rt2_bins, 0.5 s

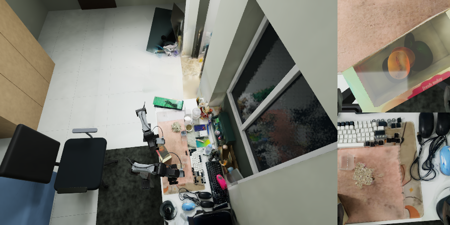R 279 -272 313, 50 1 -86, 2 -100 0, 98. L 131 35 175, 41 2 -91, 0 -100 -3, 98. Camera 208 -498 1750, 2 48 -88, 100 -4 0

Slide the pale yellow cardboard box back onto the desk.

0 128 128 128 128 128 128 0 87 110 106 128 129 130 0
